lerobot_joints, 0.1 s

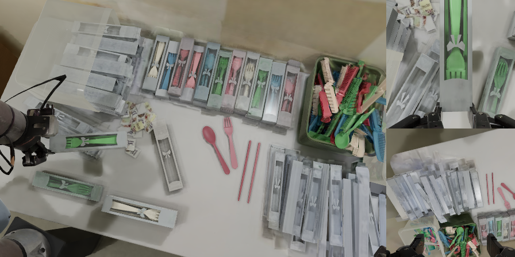R joints 44 -126 111 -93 -71 -40, 371 -373 401, 44 1 -90, 4 100 3, 87. L joints 72 -116 141 -115 -90 224, 299 350 120, 0 0 -100, -88 -48 0, 38. Camera 310 -59 856, 24 11 -96, 42 -91 0
{"right_j1.pos": 43.9, "right_j2.pos": -125.7, "right_j3.pos": 111.4, "right_j4.pos": -93.4, "right_j5.pos": -70.9, "right_j6.pos": -40.1, "right_grip.pos": 99, "left_j1.pos": 72.4, "left_j2.pos": -115.9, "left_j3.pos": 140.7, "left_j4.pos": -115.2, "left_j5.pos": -90.3, "left_j6.pos": 224.1, "left_grip.pos": 43}

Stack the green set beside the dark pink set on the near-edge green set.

{"right_j1.pos": 43.9, "right_j2.pos": -125.7, "right_j3.pos": 111.4, "right_j4.pos": -93.4, "right_j5.pos": -70.9, "right_j6.pos": -40.1, "right_grip.pos": 99, "left_j1.pos": 82.3, "left_j2.pos": -118.2, "left_j3.pos": 146.2, "left_j4.pos": -118.2, "left_j5.pos": -90.4, "left_j6.pos": 250.2, "left_grip.pos": 32}
